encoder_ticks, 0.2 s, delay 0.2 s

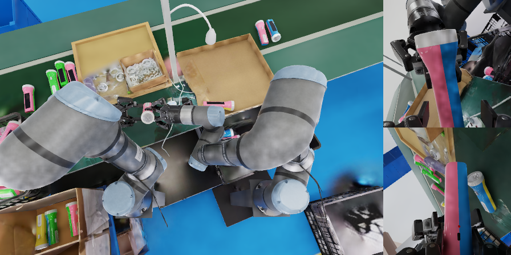R joints -26 -117 -130 46 102 124, 345 226 198, 21 92 -34, -67 -12 -73, 37. L joints -37 -98 -125 -119 48 -137, 361 265 174, 10 -97 -23, -59 13 -80, 65. Camera -7 39 954, 35 1 -94, -1 -100 -1
1751,717,573,2573,3212,3457,37,1626,929,623,699,2596,488,65

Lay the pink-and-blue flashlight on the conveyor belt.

1751,717,573,2573,3212,3457,0,1569,953,804,783,2838,577,64
